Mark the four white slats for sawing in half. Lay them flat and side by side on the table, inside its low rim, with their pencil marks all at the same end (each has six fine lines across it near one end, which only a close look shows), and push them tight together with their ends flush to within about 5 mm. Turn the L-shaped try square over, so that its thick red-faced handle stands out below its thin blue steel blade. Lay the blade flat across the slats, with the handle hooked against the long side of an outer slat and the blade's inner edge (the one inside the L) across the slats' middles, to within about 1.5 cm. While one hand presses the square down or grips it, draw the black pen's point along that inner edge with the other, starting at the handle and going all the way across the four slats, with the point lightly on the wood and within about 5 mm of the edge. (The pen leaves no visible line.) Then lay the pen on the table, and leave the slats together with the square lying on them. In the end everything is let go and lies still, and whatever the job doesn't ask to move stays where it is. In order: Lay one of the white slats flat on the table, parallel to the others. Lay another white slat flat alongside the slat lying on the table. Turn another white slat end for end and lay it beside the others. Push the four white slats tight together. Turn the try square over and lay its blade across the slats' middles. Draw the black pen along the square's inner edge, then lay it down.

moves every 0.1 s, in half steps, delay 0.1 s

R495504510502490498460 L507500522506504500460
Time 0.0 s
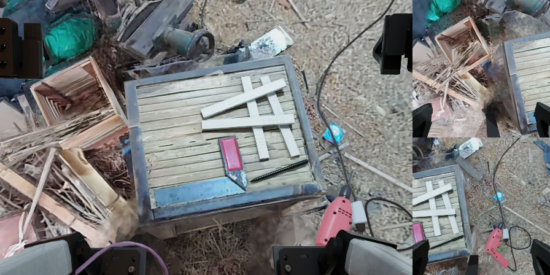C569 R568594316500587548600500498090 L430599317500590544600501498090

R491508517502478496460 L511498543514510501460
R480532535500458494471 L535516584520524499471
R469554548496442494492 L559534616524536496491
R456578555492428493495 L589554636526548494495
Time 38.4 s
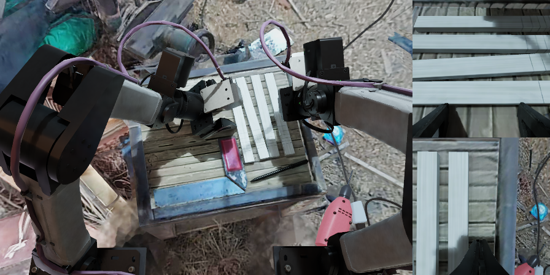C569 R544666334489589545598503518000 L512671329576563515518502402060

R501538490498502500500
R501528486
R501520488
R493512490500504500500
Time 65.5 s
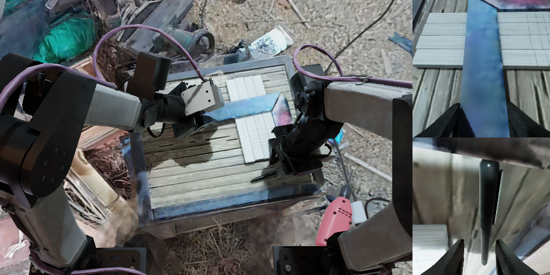C569 R535671296471594480534491406027 L502670328574564520522505403040

R502504494 L498508496
R502504494 L498504498
R505504492 L498504498
R505504492 L498504498
R503504492 L498504498
R503504492 L498504498
R503504492 L500504498
R503504492 L500504498
R505504492 L500504498
R503504492 L498504498
R503504492 L500504498
R503504492
R502504494
R504504494
R504504494
R502504494
R503504492
R503504492
R502504494
R502504494
R505504492498500500473
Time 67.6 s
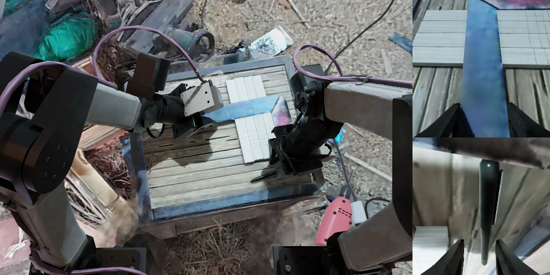C569 R535671296471594480534491406019 L502670328574564519522504402040

R505502492498500500473
R502500494498500500490
R500498496498500500494
R502498496498500500494
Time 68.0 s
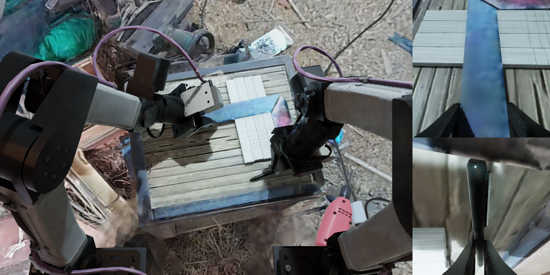C569 R535671296471594480534491406007 L502670328574564519522504402040

R502498496498500500494
R503496490
R503494486494500498494
R504474476490500497494
R504456466488500497494
R501434482502488502494
R497418508518474507494
R492426532543442513494
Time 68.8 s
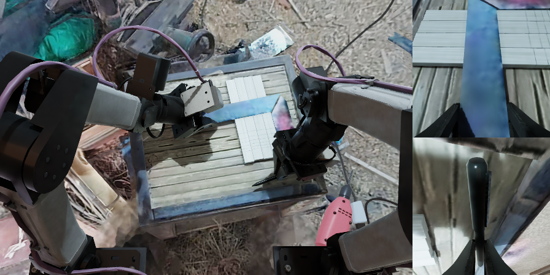C569 R535663293471594479540492409007 L502670328574564519522504402040

R487442543561416518494
R483460539573392517494
R481470539579380513494
R482476537586372508494
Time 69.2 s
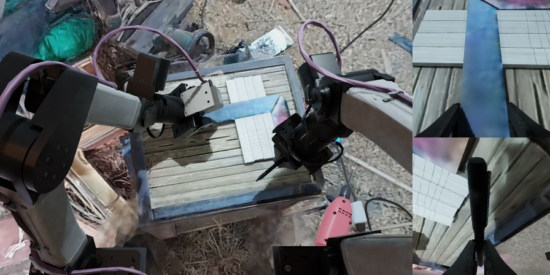C569 R534658297469595493572519433007 L502670328574564519522504402040

R481474543590370504494
R479468547594368498494
R477464551599368494494
R474460554601370486494
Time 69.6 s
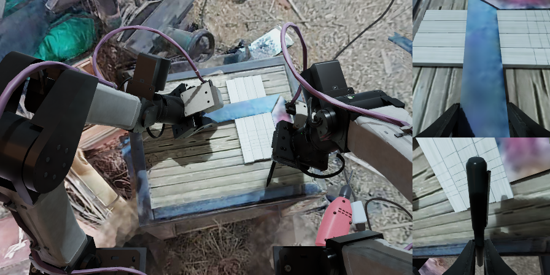C569 R532656299466594511594534498007 L502670328574564519522504402040

R474456558605372481494
R470456564610374475494
R468456566614378471494
R464462564615382463494
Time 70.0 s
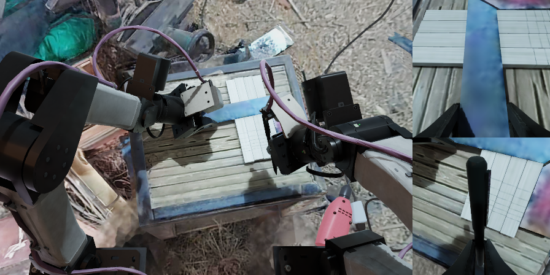C569 R529653302462587530577512563007 L502670328574564519522504402040

R462462562617384459494
R460458560619390456494
R462452558623394452494
R460444556619408456494
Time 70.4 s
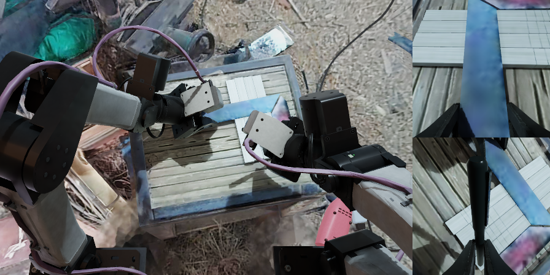C569 R526655305457578546529464589007 L502670328574564519522504402040

R458436555615420461494
R460450564592444476494
R464464568571464489494
R468490564544480497494
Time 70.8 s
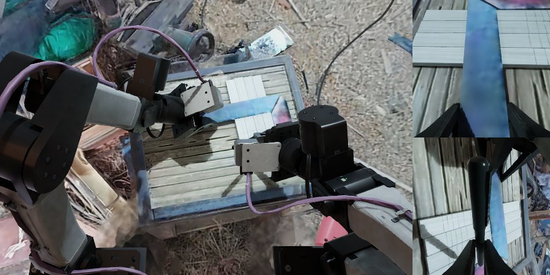C569 R522655309452566558493431572007 L502670328574564519522504402040

R470508556528488500494
R475498546522492503494
R477486539520494505494
R482476529516496507494
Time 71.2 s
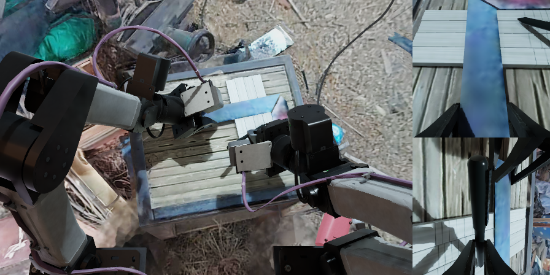C569 R521663313452566557486430570007 L502670328574564519522504402040

R484476523512498507494
R487474519512498507494
R487474517510498507494
R487474517510498507494
